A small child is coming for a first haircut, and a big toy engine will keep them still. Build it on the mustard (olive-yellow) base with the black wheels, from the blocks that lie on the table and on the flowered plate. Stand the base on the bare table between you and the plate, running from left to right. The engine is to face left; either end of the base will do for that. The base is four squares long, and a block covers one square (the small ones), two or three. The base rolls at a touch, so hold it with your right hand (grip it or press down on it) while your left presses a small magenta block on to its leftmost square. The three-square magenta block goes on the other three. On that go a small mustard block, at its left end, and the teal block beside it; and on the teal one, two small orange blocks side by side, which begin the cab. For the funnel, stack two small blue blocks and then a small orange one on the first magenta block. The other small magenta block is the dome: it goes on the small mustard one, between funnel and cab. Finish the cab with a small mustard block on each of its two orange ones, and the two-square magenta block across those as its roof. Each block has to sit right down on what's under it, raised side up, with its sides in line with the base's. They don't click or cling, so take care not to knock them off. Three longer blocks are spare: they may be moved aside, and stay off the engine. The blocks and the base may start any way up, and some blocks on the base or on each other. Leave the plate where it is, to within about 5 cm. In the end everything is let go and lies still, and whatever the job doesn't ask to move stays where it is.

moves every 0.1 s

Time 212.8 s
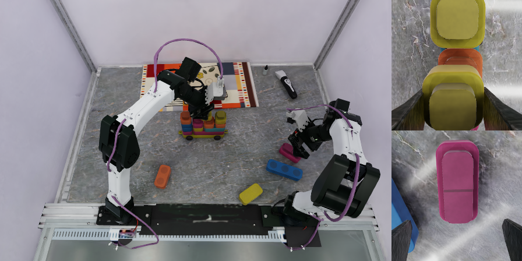C560 R593720354462588529565503576074 L505702379569572500499502400042

R494500504506498501500 L500496506503496501490
R494499503506498502500 L499496505503496501490
R494499503505498502500 L499496505503496501490
R494498502505498502500 L499496505503497501490
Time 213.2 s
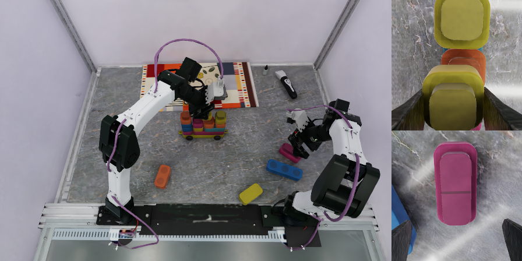C560 R593720354462588529565503576074 L505702379569573502501502400042

R494498502505498502500 L500495503502498501490
R495498502505498501500 L500495502
R497498502503498501500 L500494501
R498499502 L500494501
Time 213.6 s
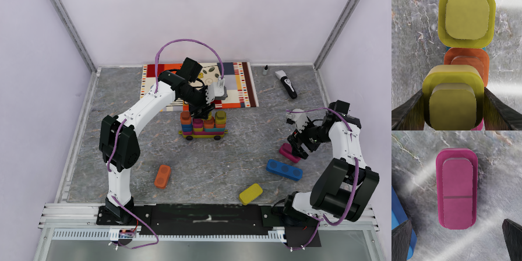C560 R592720354461586532564500577074 L505702380568574504502503400042

L501494501
L501494500
L501494500
L501494500
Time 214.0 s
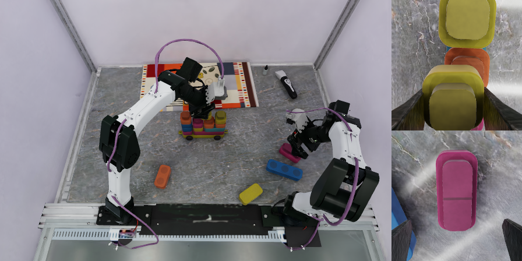C560 R592720355460586533563500577074 L505702380568573504502503400042

L501495500
L500496500
L500498499
L499499498
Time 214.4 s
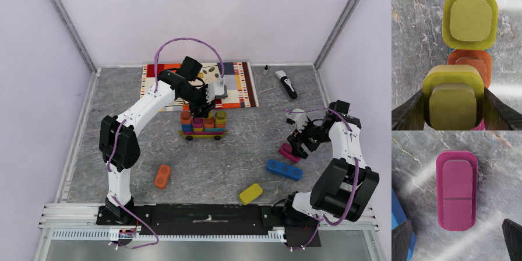C560 R592720355460586533563500577074 L505701380568573505502504400042

L499500498
L499500498
hold
hold
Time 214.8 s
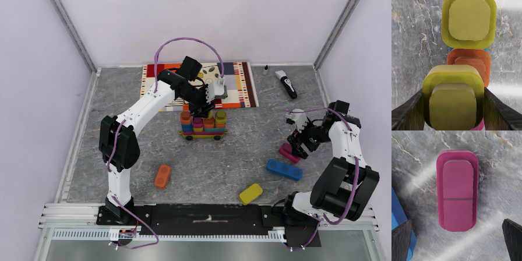C560 R592720354460586532563501577074 L505701380568573505502504400042

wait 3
R500505502500500500493 L502503498
R498510503500499499493 L503503496500501500490
R497522504500499499494 L505504494500502500490
R497529504 L506505493
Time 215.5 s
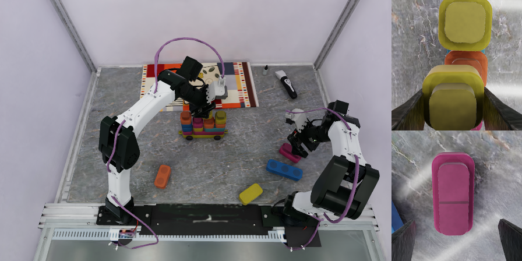C560 R592722355460586532563500578067 L506700379568573504501505400042

R496533501 L505507494499502501490
R497529502 L504509495
R498523504 L503509496499502501490
R498520504 L503509497
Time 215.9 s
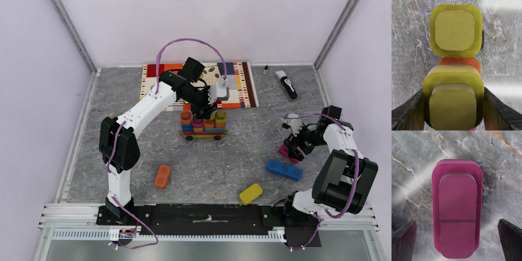C560 R591730356459586531562501578067 L507700378569573503500505400042

R498518502 L502509497
R498515500 L502509497
R498514500 L501509498
R498514499 L501509498
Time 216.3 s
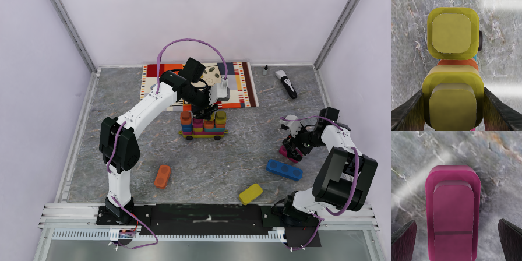C560 R591733357460586533562500578067 L507700377569573503499505400042

R497515498 L500509499
R497514497 L500509499
R497512497 L500509499
R498509497 L501507500
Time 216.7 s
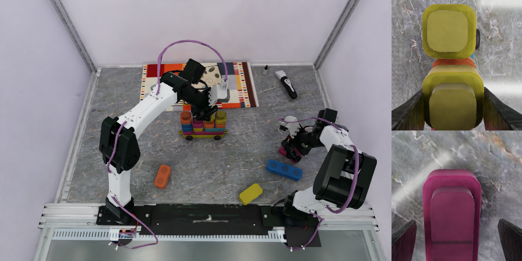C560 R591735357460586533562499578067 L507701377568573502499503400042

R498508496 L501504501
R497507496 L502501502
R497507495 L501501502
R497507495 L501501502
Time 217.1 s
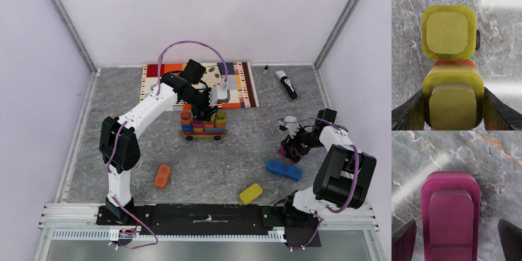C560 R591736357460585533562499578067 L507701377568573502499504400042

R498506495 L500502501
R500504497 L500502501
R501502499
hold
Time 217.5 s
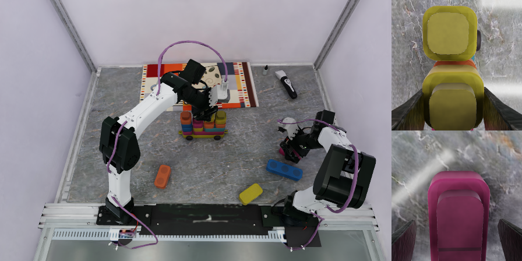C560 R590737356460586532563500578067 L507701377568573502499504400042

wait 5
L500504501
L501505501499500501490
L501508501
L501510501498500501490
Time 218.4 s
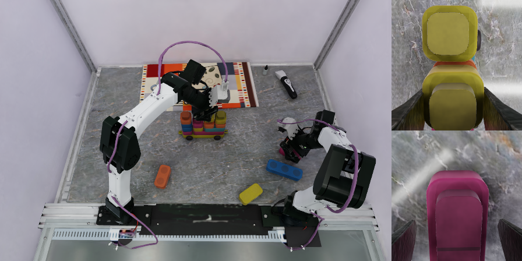C560 R590737357461586532563500578067 L507702377568573502499504400042

L501510501497500502490
L500511500497500502490
L500511500497500502490
L500508500
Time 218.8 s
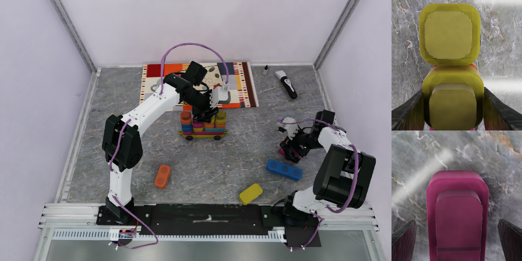C560 R590737357461586532563500578067 L508705377567574500499501400042

L500506500
L500507500498500501490
L500507500
L500506500
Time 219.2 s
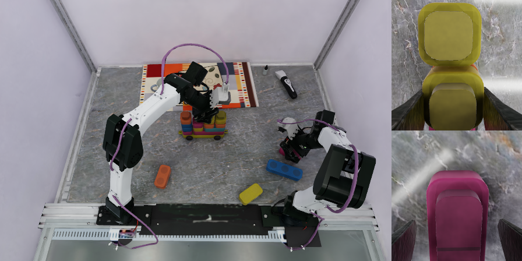C560 R590737357461586532563500578067 L508706377566575500499501400042

L500504500
L500502500
hold
hold
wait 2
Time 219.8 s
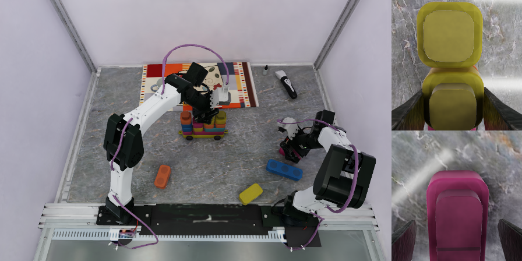C560 R590737357461586532563500578067 L508707377566575499499500400042

hold
hold
hold
R500500500500500501460 L500499499499500500534
R500500500500500501460 L500500499499500500534
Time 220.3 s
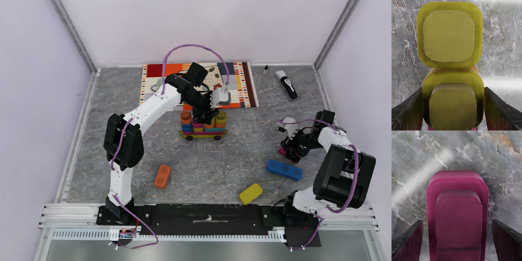C560 R590737357461586532563500578048 L508707377566575499499500400059

R500500500500500501468 L500500499500500500530
R500499500501500500483 L500498499
R500499500501500500483 L500497499
R500499500501500500483 L500497499
L500497500
L500497500
L500497499
L500491500502500499500
L500485500503500498500
R500495500502500500490 L500473500506500496500
